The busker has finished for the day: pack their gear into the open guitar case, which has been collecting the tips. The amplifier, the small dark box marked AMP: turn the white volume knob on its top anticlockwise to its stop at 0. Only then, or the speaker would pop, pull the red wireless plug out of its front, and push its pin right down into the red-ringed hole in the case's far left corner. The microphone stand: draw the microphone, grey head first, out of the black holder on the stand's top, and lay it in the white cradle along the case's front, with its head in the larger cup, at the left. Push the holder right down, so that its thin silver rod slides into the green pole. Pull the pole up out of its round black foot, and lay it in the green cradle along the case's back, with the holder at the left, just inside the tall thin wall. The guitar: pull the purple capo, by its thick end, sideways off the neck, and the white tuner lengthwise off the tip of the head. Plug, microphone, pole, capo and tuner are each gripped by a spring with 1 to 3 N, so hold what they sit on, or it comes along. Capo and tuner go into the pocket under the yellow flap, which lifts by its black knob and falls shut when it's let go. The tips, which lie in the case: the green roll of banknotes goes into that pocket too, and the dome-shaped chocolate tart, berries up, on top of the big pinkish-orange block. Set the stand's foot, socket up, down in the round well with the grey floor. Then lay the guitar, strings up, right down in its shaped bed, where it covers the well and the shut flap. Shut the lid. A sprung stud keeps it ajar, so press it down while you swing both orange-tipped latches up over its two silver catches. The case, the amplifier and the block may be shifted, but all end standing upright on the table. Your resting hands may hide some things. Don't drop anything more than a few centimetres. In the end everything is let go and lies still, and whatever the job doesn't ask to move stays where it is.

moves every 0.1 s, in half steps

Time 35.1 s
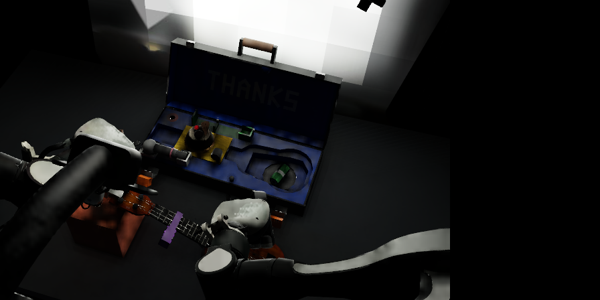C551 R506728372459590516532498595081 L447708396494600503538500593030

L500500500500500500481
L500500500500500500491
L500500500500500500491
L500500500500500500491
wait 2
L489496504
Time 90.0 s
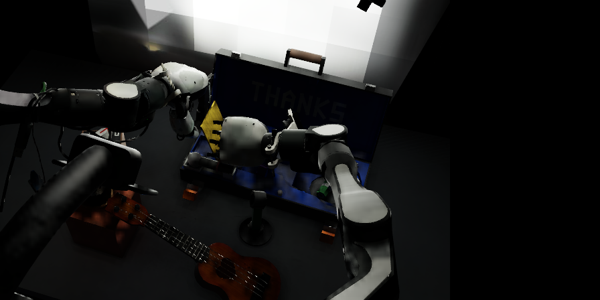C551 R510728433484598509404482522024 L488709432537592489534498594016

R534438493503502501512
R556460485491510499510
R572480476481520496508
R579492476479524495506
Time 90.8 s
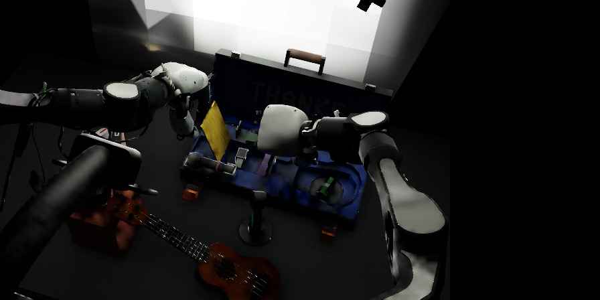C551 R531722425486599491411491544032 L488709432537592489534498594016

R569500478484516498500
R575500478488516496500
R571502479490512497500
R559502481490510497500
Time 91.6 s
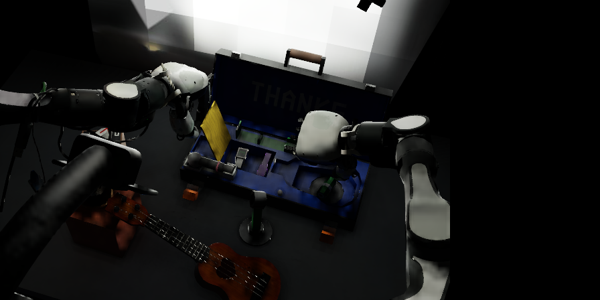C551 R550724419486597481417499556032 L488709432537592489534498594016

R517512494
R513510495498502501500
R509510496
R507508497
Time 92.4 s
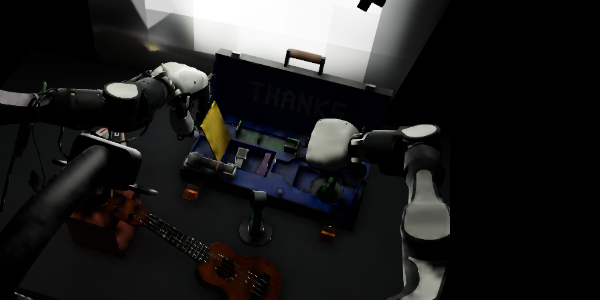C551 R555728417486597480418500557032 L488709432537592489534498594016

hold
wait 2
R494512502
R489524504500498500500
R488534502
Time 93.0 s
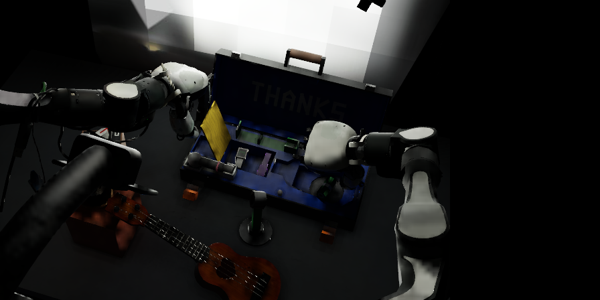C551 R553730418486597480417500556032 L488709432537592489534498594016

R490536502
R494534500
R498532501
R498518501
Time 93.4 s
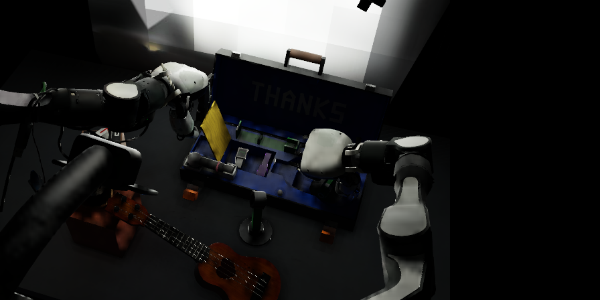C551 R553735418485597480417499556032 L488709432537592489534498594016

R496512501
R498510501501498497474
R496510501499498498474
R496508500497500499482
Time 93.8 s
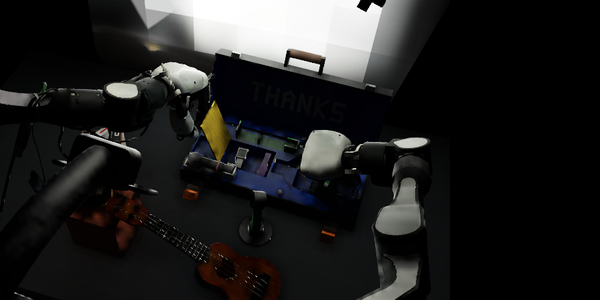C551 R552736418486597480417499555018 L488709432537592489534498594016

R498504501500500500492
R500502500499500498492
R500502500499500498492
hold
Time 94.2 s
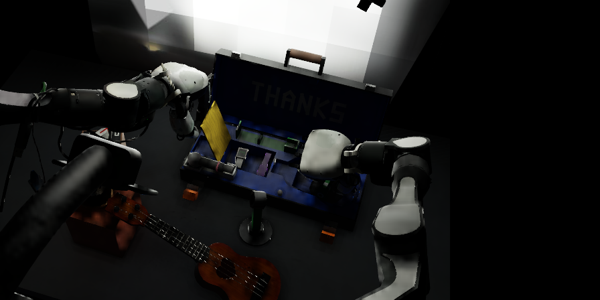C551 R552736418486597480417499555018 L488709432537592489534498594016

hold
R500474500
R500446500
R472420511511496496490
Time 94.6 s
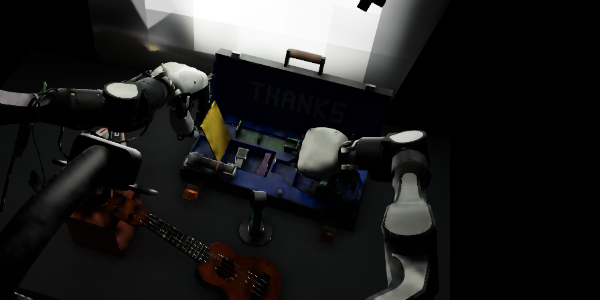C551 R551732418489597479416502555018 L488709432537592489534498594016

R450402526522494491490
R423406528524490491490
R408414527526486490490
R411434526524486491490
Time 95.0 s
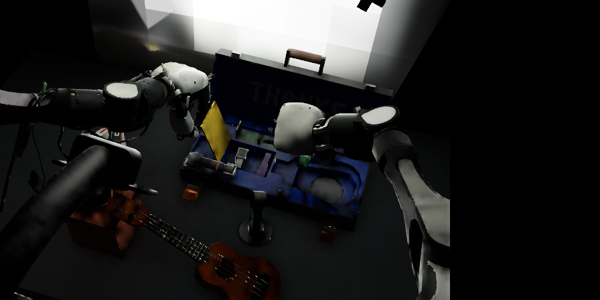C551 R539717424499600494413502550018 L488709432537592489534498594016

R421448522522488491490
R434458519520490490490
R436484518522490489490
R432510518522488489490
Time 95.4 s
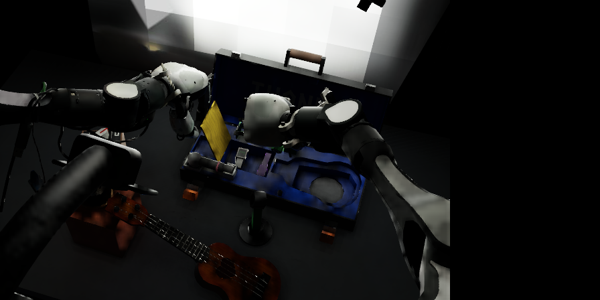C551 R527711429508599510410502544018 L488709432537592489534498594016

R434526513517490489490
R444540505510492494490
R459542505508494499490
R475542503504498499490
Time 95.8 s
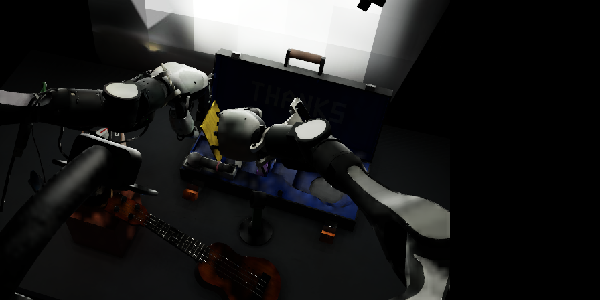C551 R516719430511598519408503539018 L488709432537592489534498594016

R484534504502500499490
R491518505
R497516503
R500514504
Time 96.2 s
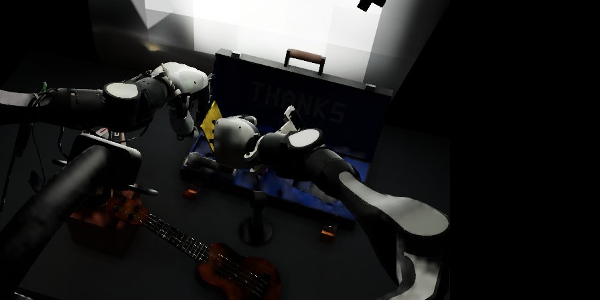C551 R515724431512597520408504539018 L488709432537592489534498594016

R501516504
R501512504
R501512504
R501512502500500500490
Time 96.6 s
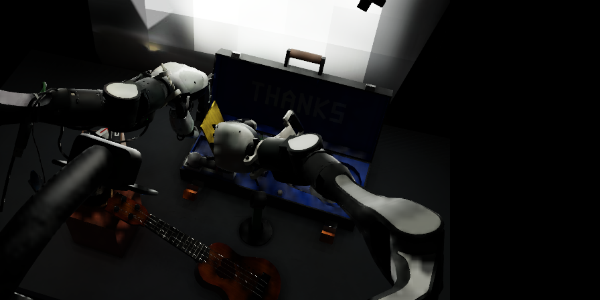C551 R515727431513597520408504539018 L488709432537592489534498594016

R501512502
R499504503
hold
R501494504
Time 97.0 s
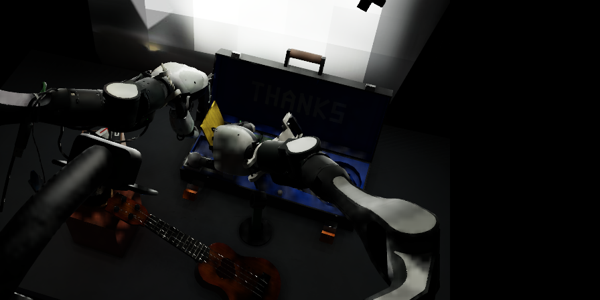C551 R514729431513597520408504539018 L488709432537592489534498594016

R503494501
R501494502
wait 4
R501504502
R501508504
R503508503500500500514
R500506500500500500512
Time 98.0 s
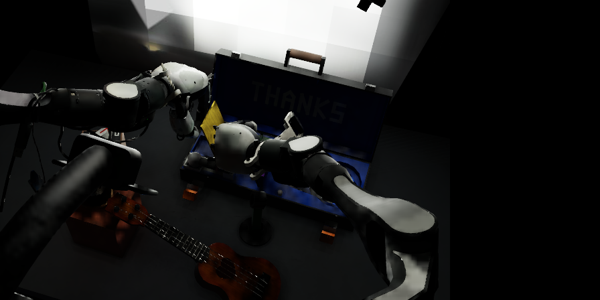C551 R515729432512597520408503539019 L488709432537592489534498594016

R497504497500500500509
R497504499500500500505
R499504498499500498505
R501504497
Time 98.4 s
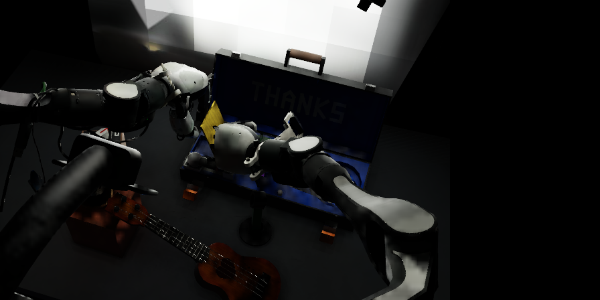C551 R515729432512597521408503539021 L488709432537592489534498594016

hold
hold
R506484498
R508464499
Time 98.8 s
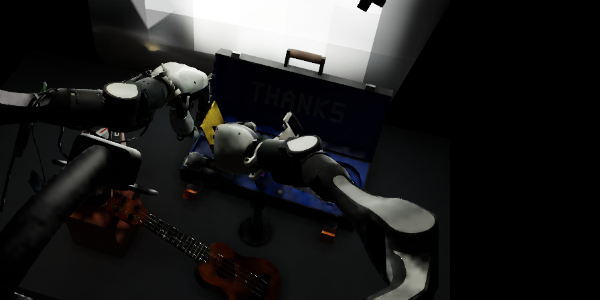C551 R515728431513597519408505539021 L488709432537592489534498594016

R514444492501502502516
R520432490502502506516
R536448476494510517513
R548466464485516527509
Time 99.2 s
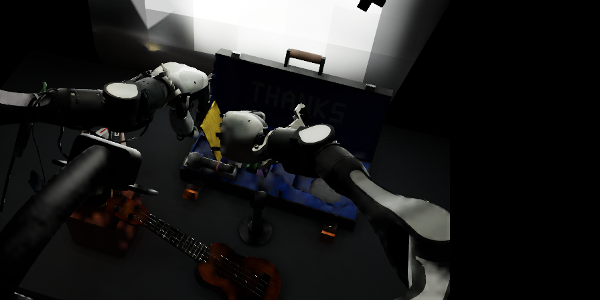C551 R517719429507598517409500542031 L488709432537592489534498594016

R558470461484520530507 L519490493499500503490
R558468462483520528506 L537482486500500506490
R553468465483520528505 L565478475502500506490
R551468470485518527500 L581480471505500507490
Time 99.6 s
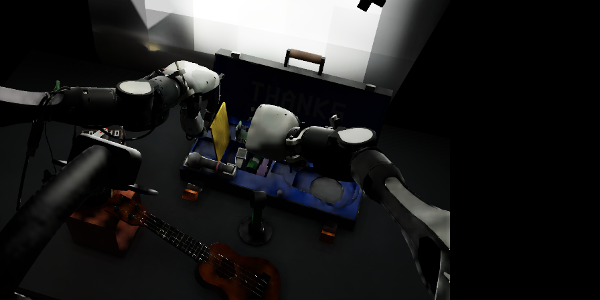C551 R528715420485599502419487557033 L494707430532594490534499594016

R536476482492512518500 L565488475
R534478483492512518500 L563502476502500506490
R536476476488514524500 L567512474503500507490
R529478480492510518500 L559512475502500506490
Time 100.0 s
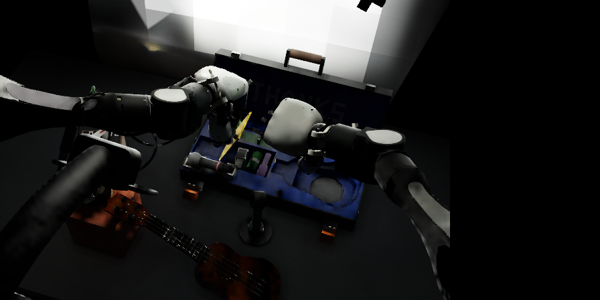C551 R533710416470595497426479564033 L505707426529595491534498594016

R540480480491512516500 L555524477504500509490
R543480477487516522500 L557536476504502511490
R536484482489514517500 L550532479504502509490
R536486477489514515500 L544542481504502509490
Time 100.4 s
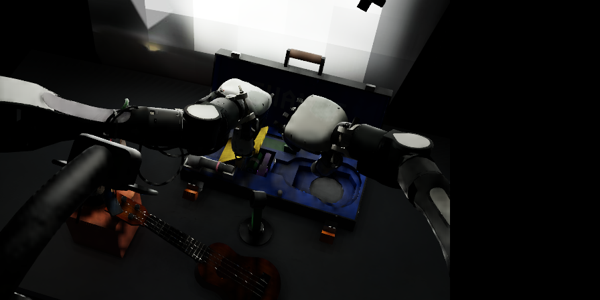C551 R538707412457590492436476573033 L514712422523597493534498594016

R527484470487514522500 L546554480504500509490
R520486475492510518500 L537548484504500509490
R520492469488514520500 L527548487504500509490
R514498458484516525500 L524552489503500507490
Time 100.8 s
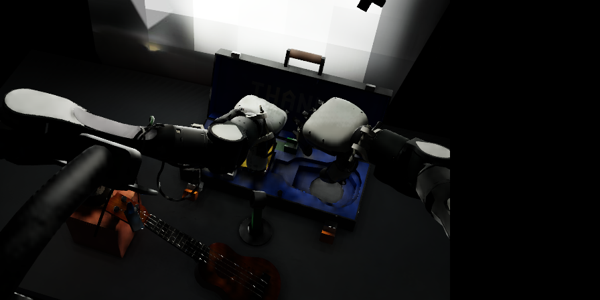C551 R542706407443581490448473581034 L520721420518598495534498594016

R500510455483518528500 L516538492502500506521
R492518458483518528500 L509518495501500502521
R478526466481518529500 L503504497500500500515
R472530472481518529500 L502502499500500500510
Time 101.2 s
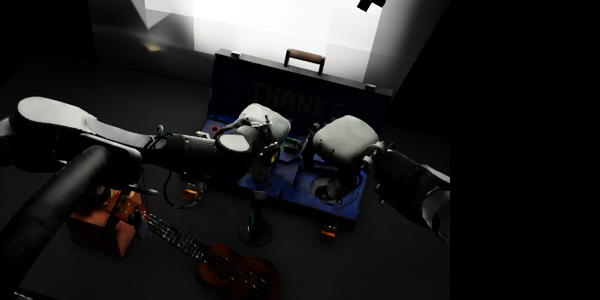C551 R541708400427568490463474589034 L521724420516599496534498594024

R463532476481518529500 L503486497500500500508
R455534477482516531500 L503472497500500500506
R453534478481514533500 L488456492496502495505
R457532478480514531500 L474450489495502491505
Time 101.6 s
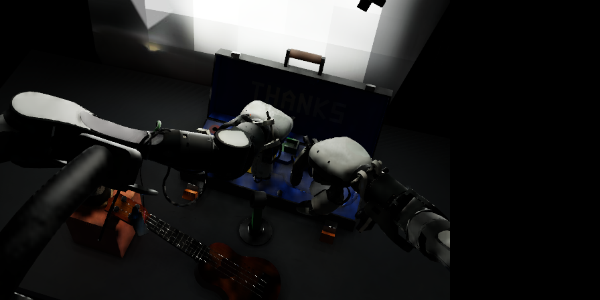C551 R533715396412547494483481597034 L521719417518598494536499593027

R465526481484514525500 L445462485491500488500
R468520484487512522500 L429478478488500485500
R471518486489510521500 L421486473488500485500
R472518487488512524500 L429504461485502484488
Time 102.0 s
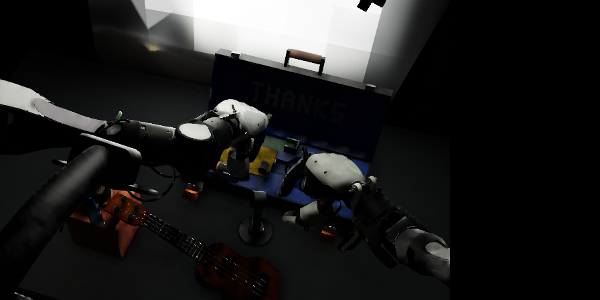C551 R529719394406534499494488599034 L512715412527595487536502593028

R470520488486512525500 L446516448485504482488
R472516489488510520500 L459522449488504485492
R469512491491508516500 L486532454488506485500
R467510493495506515500 L509538458485506484500
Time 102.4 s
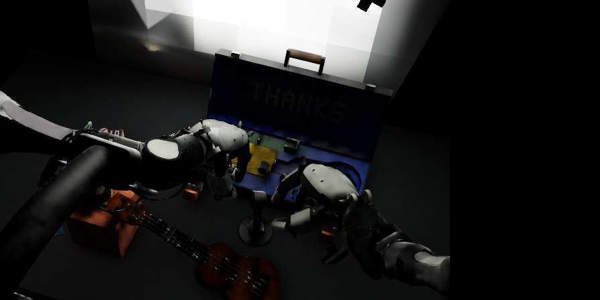C551 R524722392402520506505496600034 L506719402541588476538507592020

R467510493494504513500 L517540461487506488500
R473506496495504508500 L514532471490504491500
R484502498 L515528477493504492500
R493498498 L513526484495504493500
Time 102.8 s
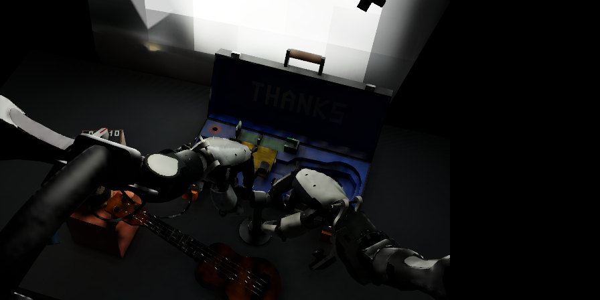C551 R520724391401515508508499600034 L509724398546583470541510591020

L510524487496502495500
L508520488497502497500
L508518488497502497500
L508516488496502495500
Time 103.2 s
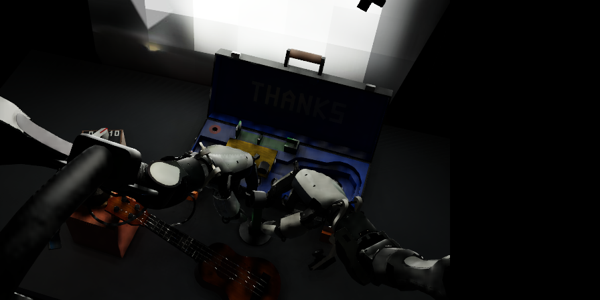C551 R520724391401515508508500600034 L511727396550580467542511590020

L506516489496502495500
L505516490497502497500
L504512494
L502506495
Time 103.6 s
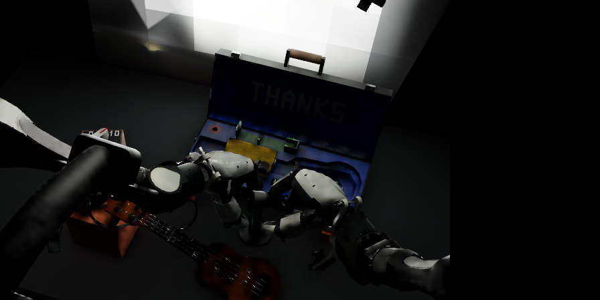C551 R520724391401515507508500600034 L512730394551579466543512590020

L503502497
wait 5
L501512497496496495500
L502522495495490491500
R488502502 L500532494497486493500
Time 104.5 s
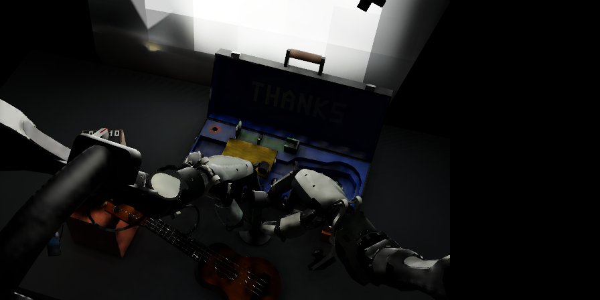C551 R520724391401515507508500600034 L513731394555576465541512590020

R475504503 L501534491497486493500
R465504503 L500522494499492496500
R461504500500500500500 L499512496
R474502499500500500465
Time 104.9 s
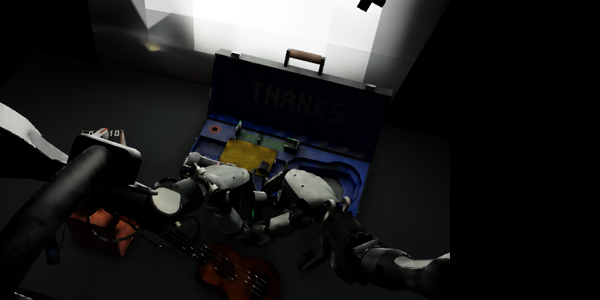C551 R515725392402517508508499600029 L513735393560573467535513593020

R486500497499500503465
R496500500499500503479
R498500501500500500488
R498500501500500500488
R498500501500500500488
L500502500
L500504500
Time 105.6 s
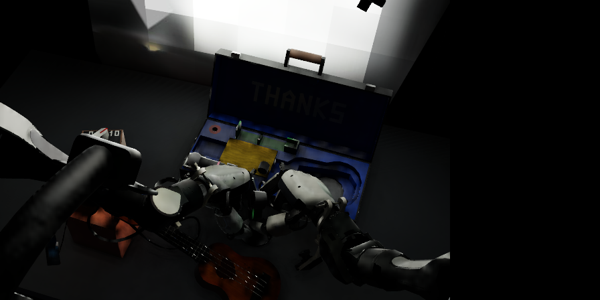C551 R514725392402516508508499600015 L513735393560573467535512593020

L492514495497502503500
L485524489496502506500
L480528488497500508500
L475536484495502510500
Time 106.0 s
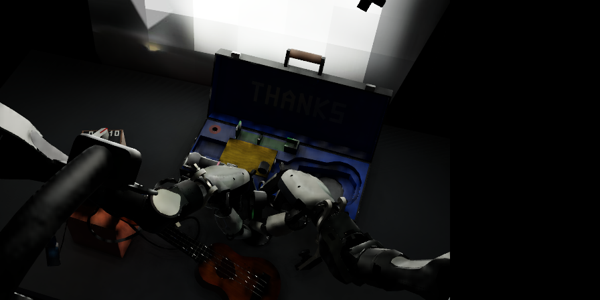C551 R514725392402516508508499600015 L513736393559574468535512593020

R503488501 L475534484494502511500
R506478500 L475532486493502509500
R507480502 L475532486493500509500
R506476500 L475532486495500508500
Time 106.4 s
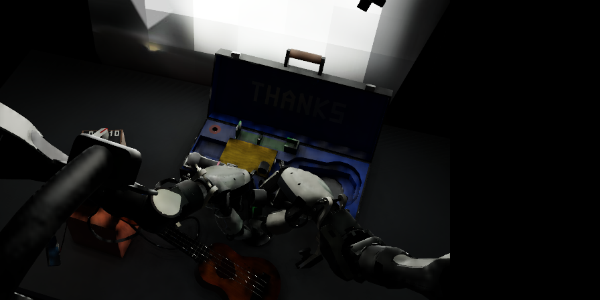C551 R514723391402517508508500600015 L513736393559574468536512593020

R504478500 L475532486495500508500
R504478500 L475534486495500508500
R508482499 L475532486493500509500
R511482500 L475532486493500509500
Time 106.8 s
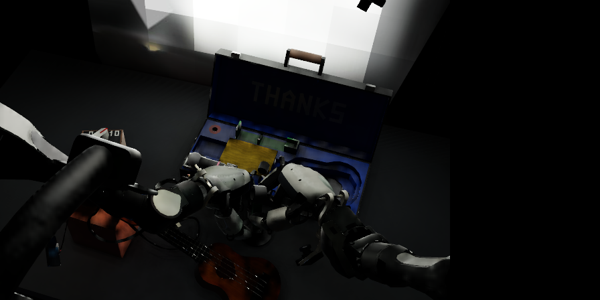C551 R514720391402516507507500600015 L513736393559574468536512593020

R513482499 L475532486493500509500
R513482499 L475532486495500508500
R511490500 L475532486495500508500
R510494503 L475532486493500509500
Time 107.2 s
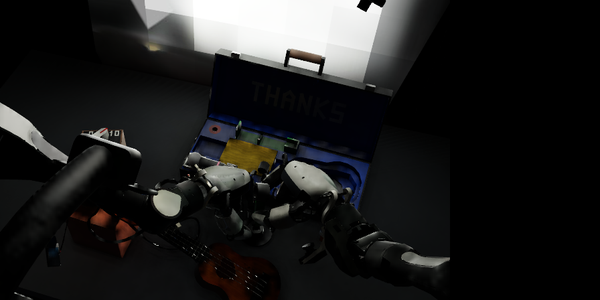C551 R515718391402516508508500600015 L513736392559574468536511593020

R505496502 L475532486493500509500
R505496502 L475532486493500509500
R507496502 L475532486493502509500
R507498502 L476532488493502509500
R505498502 L475532486493500509500
L475532486495500508500
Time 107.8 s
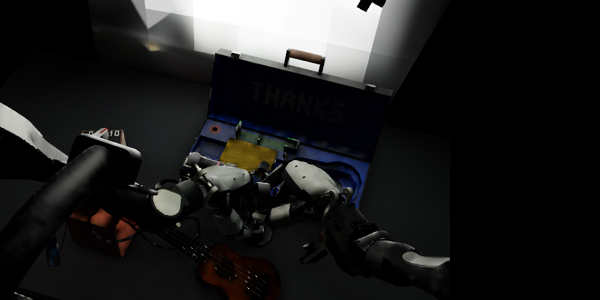C551 R515717391402516508508500600015 L513736393559574468536512593020

L475532486495500508500
R505484502500496489490 L483518496496500506500
R510470503500490478490 L491504505498498501500
R515464516502488471490 L496492506500502500500
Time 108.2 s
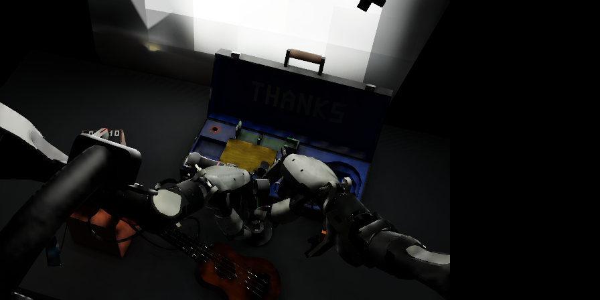C551 R516715391403523504504499600015 L513736393559574468536512593020

R520472524500490466490 L501480504501508502500
R524482534500492461490 L497462510508518510500
R523486538500494461490 L496448512512524515500
R516490541500496461490 L493434520507518508523
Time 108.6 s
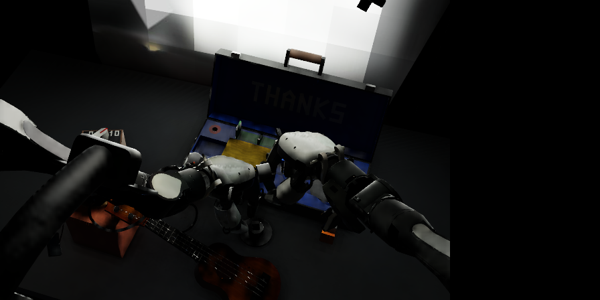C551 R521710398414551497496498600015 L512731393547581465547510588021

R510492543500498461490 L490428523502510499523
R504494544500498461490 L482428531505520496517
R500494545500498461490 L479430534509530495511
R496496546500500461490 L461440543512534498508
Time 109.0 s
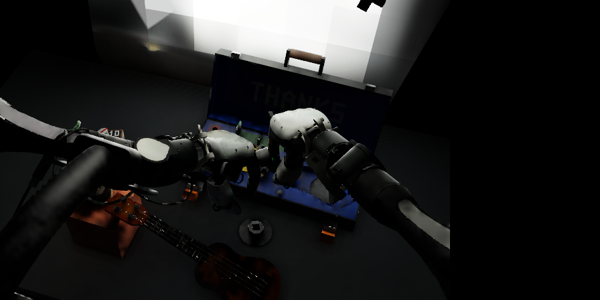C551 R524709406431572497494498600015 L509719398542582461560507580034

R493498548500502461490 L447450546513536501506
R493500531501500474490 L462468530506522500505
R486500531500502477490 L456480530505520502500
R491502538499504470490 L440486534511528506500
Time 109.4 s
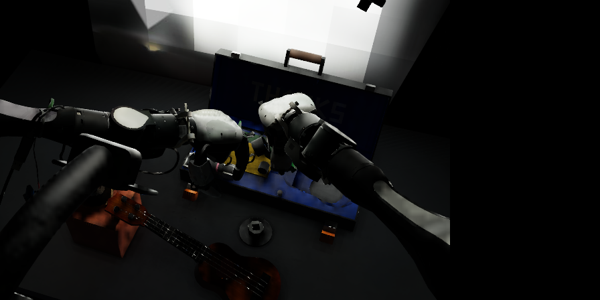C551 R524709413447585498495499600015 L501714402530586460576503565035

R488502530500502477490 L453486529505520502500
R483504532500502477490 L447488535507518502500
R490508540501506470490 L437492537510526505500
R492506535501506476490 L447494529508522505500
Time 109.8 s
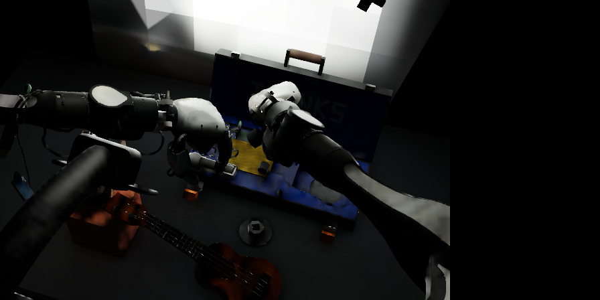C551 R524709420464593500498499600015 L492712407522589460586502552035

R485508534498506479490 L441494536511520506500
R489510538498510473490 L435494536511526506500
R492508535500510477490 L447494529508522503500
R489514532500510478490 L443494535508520503500
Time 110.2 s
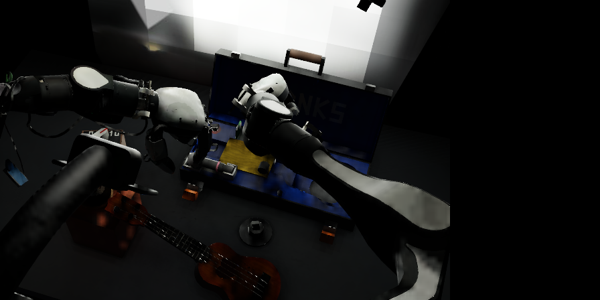C551 R523711426479598502504499600015 L481712413512592464593502537036

R493520537501514474490 L434494534510526503500
R495520532500514477490 L441494529507522502500
R490520530498514479490 L438494533505520502500
R493518533498518479490 L433496532508524503500
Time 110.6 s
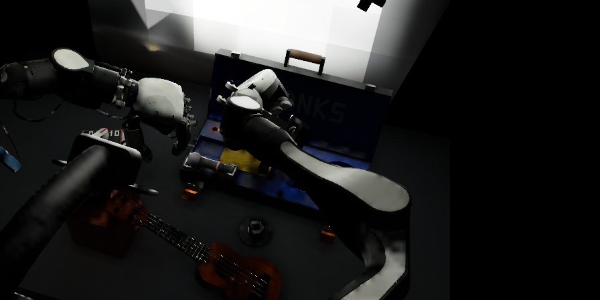C551 R524714432494600503513497599015 L471711418505594468598502520036

R494518530499518481490 L434496530507522502500
R493518526499520481490 L432496535507522502500
R492518524500522483490 L428496536507524502500
R492518523500522483490 L429496538507524502500
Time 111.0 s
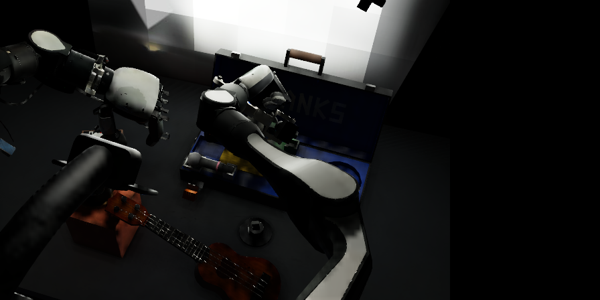C551 R524716438507600504526495596015 L458710425499596473600502504036

R494520517499516487490 L431496537507522502500
R494522511499512492490 L440498534506520500500
R496520506500508496490 L449500530504516500500
R498516505500506496490 L458500525503514501500
